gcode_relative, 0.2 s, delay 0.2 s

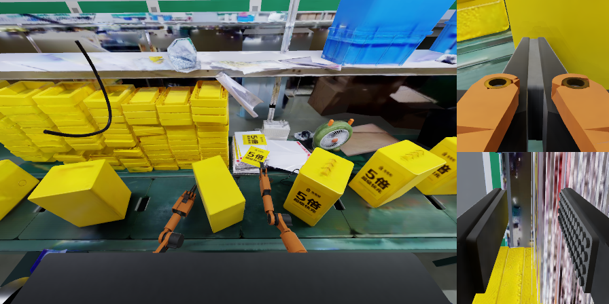R 672 -197 147, 100 -1 0, 0 0 -100, 31. L 581 215 54, 94 -25 -22, -28 -95 -12, 0. Base. Camera 54 0 886, 71 1 -70, 0 -100 -1

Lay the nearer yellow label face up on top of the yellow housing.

T1 G91 G1 X0.0 Y0.0 Z0.0 A0.0 B0.0 C0.0 S30.1
T2 G91 G1 X4.1 Y-8.2 Z-0.1 A-0.1 B0.0 C-1.8 S0.0
